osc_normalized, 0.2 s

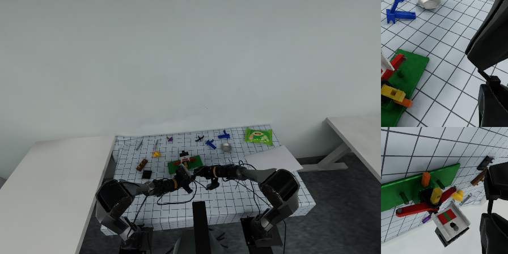R 267 -19 174, 34 71 -62, -41 70 58, 2. L 241 2 147, 40 -71 -57, -87 -49 0, 9. Camera -113 7 984, 66 -1 -75, -5 -100 -3

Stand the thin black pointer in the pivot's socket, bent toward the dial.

[0.000, 0.000, 0.000, 0.000, 0.000, 0.000, 1.00, 0.000, 0.000, 0.000, 0.000, 0.000, 0.000, 0.56]
